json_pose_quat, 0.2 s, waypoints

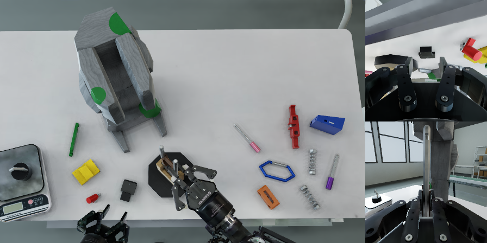R 305 43 215, 69 72 9, 72 -69 0, 16. L 203 201 51, 70 -27 -66, 36 93 0, 48. Camera 141 18 1183, 28 1 -96, 2 -100 0
{"right": {"position": [0.305, 0.043, 0.215], "rotation": [0.288, -0.621, -0.266, -0.679], "gripper": 0.016}, "left": {"position": [0.203, 0.201, 0.051], "rotation": [0.408, 0.165, 0.895, -0.077], "gripper": 0.048}}

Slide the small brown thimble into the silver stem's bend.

{"right": {"position": [0.303, 0.044, 0.161], "rotation": [0.288, -0.622, -0.267, -0.678], "gripper": 0.000}, "left": {"rotation": [0.409, 0.166, 0.894, -0.077], "gripper": 0.047}}
